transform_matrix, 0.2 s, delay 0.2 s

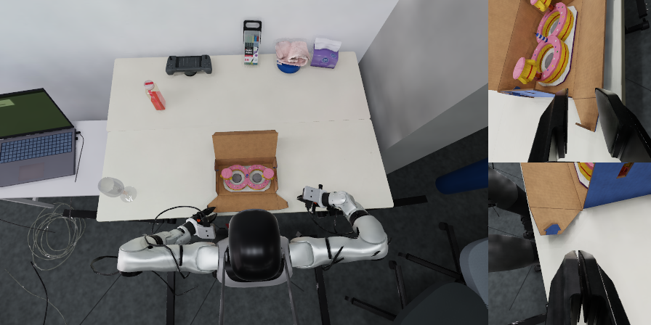R 186 -195 69, 18 68 -71, 97 -26 0, 0. L 146 134 78, 52 -68 -52, -76 -10 -64, 23. Camera 34 27 1016, 31 -1 -95, -4 -100 0
right matrix: 0.182 0.966 0.182 0.186 0.684 -0.258 0.682 -0.195 0.706 0.000 -0.708 0.069; gripper: 0.000
left matrix: -0.382 -0.763 0.522 0.146 -0.729 -0.098 -0.677 0.134 0.568 -0.640 -0.519 0.078; gripper: 0.023

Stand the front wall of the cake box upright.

right matrix: 0.181 0.966 0.182 0.186 0.685 -0.257 0.682 -0.195 0.706 0.001 -0.709 0.069
left matrix: -0.539 -0.601 0.590 0.136 -0.718 -0.037 -0.695 0.117 0.440 -0.798 -0.412 0.061; gripper: 0.024
